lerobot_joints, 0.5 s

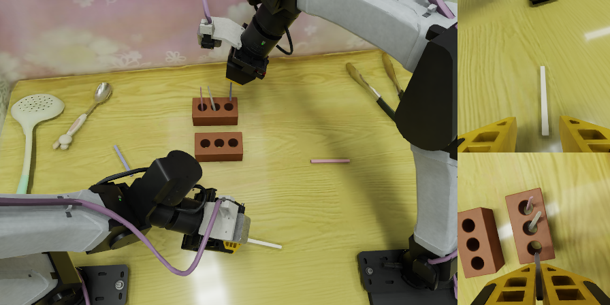R joints 34 126 114 -65 -21 -40, 364 6 128, -2 42 -91, 97 -21 -11, 3. L joints -58 78 18 18 33 33, 78 11 55, -15 -81 -57, -97 24 -9, 32. Camera -44 45 634, 43 -4 -90, -5 -100 2
{"right_j1.pos": 33.9, "right_j2.pos": 125.5, "right_j3.pos": 113.8, "right_j4.pos": -64.8, "right_j5.pos": -21.0, "right_j6.pos": -40.2, "right_grip.pos": 3, "left_j1.pos": -58.4, "left_j2.pos": 78.5, "left_j3.pos": 17.6, "left_j4.pos": 18.1, "left_j5.pos": 33.2, "left_j6.pos": 33.4, "left_grip.pos": 34}

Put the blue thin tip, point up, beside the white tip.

{"right_j1.pos": 34.6, "right_j2.pos": 126.2, "right_j3.pos": 113.7, "right_j4.pos": -64.4, "right_j5.pos": -21.2, "right_j6.pos": -40.1, "right_grip.pos": 0, "left_j1.pos": -58.4, "left_j2.pos": 78.5, "left_j3.pos": 17.7, "left_j4.pos": 18.1, "left_j5.pos": 33.2, "left_j6.pos": 33.4, "left_grip.pos": 34}
